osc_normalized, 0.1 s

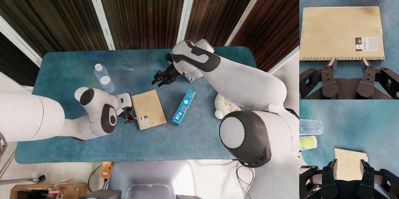R 649 -21 85, -23 66 -71, 20 -68 -70, 45. L 476 102 49, 14 -40 -91, -94 -33 0, 50. Camera 199 -22 869, 41 4 -91, 7 -100 -2

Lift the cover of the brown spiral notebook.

[0.007, -0.014, -0.020, 0.000, 0.000, 0.000, -0.06, 0.000, 0.000, 0.000, 0.000, 0.000, 0.000, -0.18]
